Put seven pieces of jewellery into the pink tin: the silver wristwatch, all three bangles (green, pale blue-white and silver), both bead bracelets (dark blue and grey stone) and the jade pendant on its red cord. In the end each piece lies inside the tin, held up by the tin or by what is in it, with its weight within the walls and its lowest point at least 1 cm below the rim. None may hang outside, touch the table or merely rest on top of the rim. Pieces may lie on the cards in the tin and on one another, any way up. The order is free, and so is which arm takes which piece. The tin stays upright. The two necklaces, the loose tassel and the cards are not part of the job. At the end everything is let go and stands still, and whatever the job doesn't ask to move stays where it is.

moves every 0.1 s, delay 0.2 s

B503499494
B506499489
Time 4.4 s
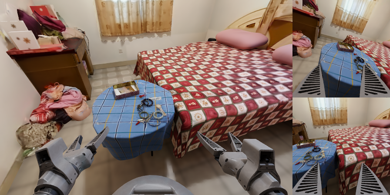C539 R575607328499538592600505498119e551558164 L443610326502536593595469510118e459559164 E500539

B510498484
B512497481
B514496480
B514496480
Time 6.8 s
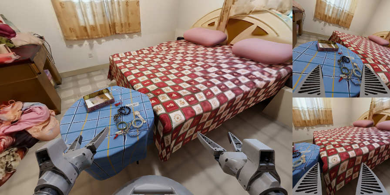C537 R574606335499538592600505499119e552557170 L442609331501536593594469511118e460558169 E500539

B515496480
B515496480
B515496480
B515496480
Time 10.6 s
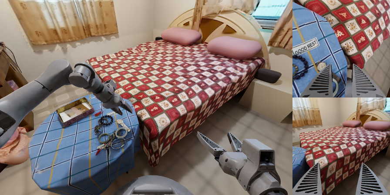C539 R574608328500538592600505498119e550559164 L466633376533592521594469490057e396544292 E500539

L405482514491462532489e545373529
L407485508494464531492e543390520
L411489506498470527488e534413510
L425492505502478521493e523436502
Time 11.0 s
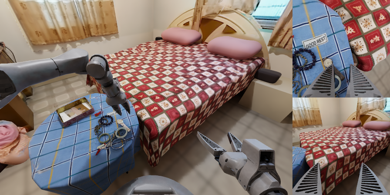C539 R574608328500538592600505498119e550559164 L460635375512599512599487510041e404521303 E500539

L449495506505489512489e510460497
L485498509506502502493
L499509503504508499500
L498515497502508498500
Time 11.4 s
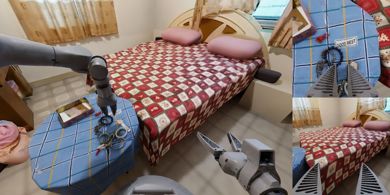C539 R574608328500538592600505498119e550559164 L441636376493599515597503525025e409506305 E500539

L499514495501506498500
L498510495500505498500e499498499
L499506496500503499500e502495500
L500498502
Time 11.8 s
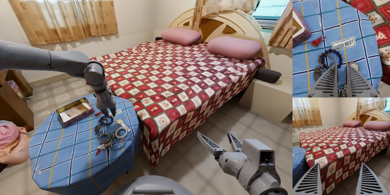C539 R574608328500538592600505498119e550559164 L441642374498598518599500516025e407506303 E500539

L501497502
hold
hold
hold
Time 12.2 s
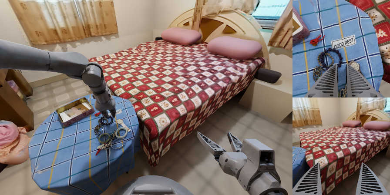C539 R574608328500538592600505498119e550559164 L441642375498598519599499516025e408505304 E500539

Le509490503
hold
L504494504
hold
L498503496
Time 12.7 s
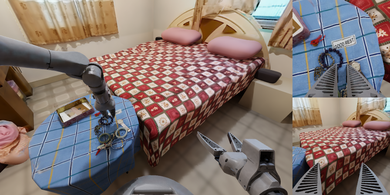C539 R574608328500538592600505498119e550559164 L441641376498598520599499515025e410503304 E500539

L499503497
hold
hold
hold
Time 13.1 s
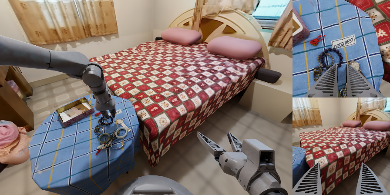C539 R574608328500538592600505498119e550559164 L441642375497598519599500515025e410503304 E500539

hold
hold
L498505506
L496510511
L495517509
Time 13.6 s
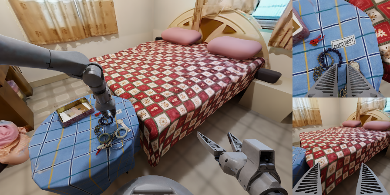C539 R574608328500538592600505498119e550559164 L441642376498598519599499516025e411504305 E500539

L496520506
L498517502
L499512501
L500509502
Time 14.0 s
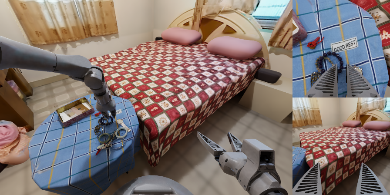C539 R574608328500538592600505498119e550559164 L439648378498598518599499516025e413507307 E500539

L500509502
L499508501500501501495
L499506501500501501495
L499503501500500500491
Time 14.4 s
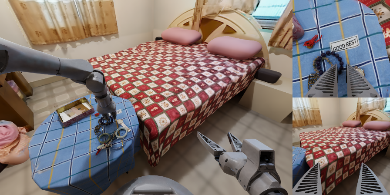C539 R574608328500538592600505498119e550559164 L439652378498598518599500515024e414509308 E500539

L499501501501500500491e496504499
L499501501501500500492
L498502499500500501494
L498502499500501501495
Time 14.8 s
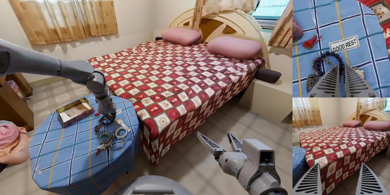C539 R574608328500538592600505498119e550559164 L440652379498598519599499516011e414510309 E500539

L498501499500501501495
L498501499500500501495
L499498499500500500506
L499494499
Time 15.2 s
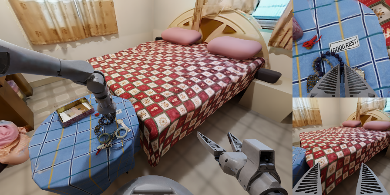C539 R574608328500538592600505498119e550559164 L439652379497598519599500515010e413510308 E500539

L499487499
L500482500
L501487501500500500495
L501493501500500500495
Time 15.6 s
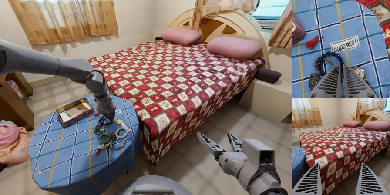C539 R574608328500538592600505498119e550559164 L439649378497598519599500515005e413508308 E500539

L501497501
L501497501
L501497501
L501497501500500500506
L501499500
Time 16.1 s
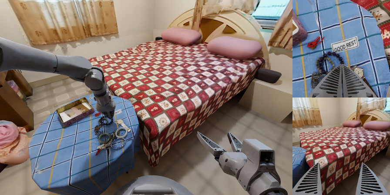C539 R574608328500538592600505498119e550559164 L439647378497598519599500515000e412507307 E500539

L501499501
hold
hold
hold
